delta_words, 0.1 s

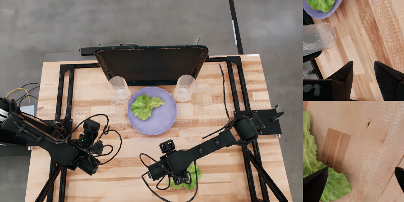R 86 943 9, 4 100 1, -37 0 93, 79. L -257 872 131, 22 81 55, -34 59 -73, 25. Camera 1003, -1 95 30, 100 1 0

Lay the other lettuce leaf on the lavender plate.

R right 15 down 9 near 61 ccw 1 open 1 L right 0 open 1
